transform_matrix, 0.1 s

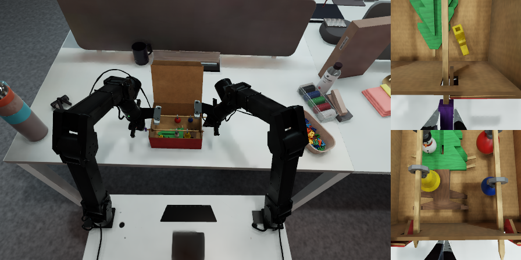R 353 -59 73, 0 53 -85, 100 -1 -1, 0. L 334 192 75, 0 -21 -98, -100 2 -1, 11. Camera -182 -1 871, 54 -2 -84, 0 -100 3
right matrix: 0.018 1.000 -0.001 0.353 0.849 -0.014 0.528 -0.059 0.528 -0.010 -0.849 0.073; gripper: 0.000
left matrix: -0.020 -1.000 0.002 0.334 -0.978 0.019 -0.206 0.192 0.206 -0.006 -0.979 0.075; gripper: 0.011

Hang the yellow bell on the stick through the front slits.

right matrix: 0.016 1.000 0.000 0.354 0.849 -0.014 0.529 -0.059 0.528 -0.008 -0.849 0.074
left matrix: -0.020 -1.000 0.002 0.334 -0.979 0.019 -0.201 0.186 0.201 -0.006 -0.980 0.075; gripper: 0.000
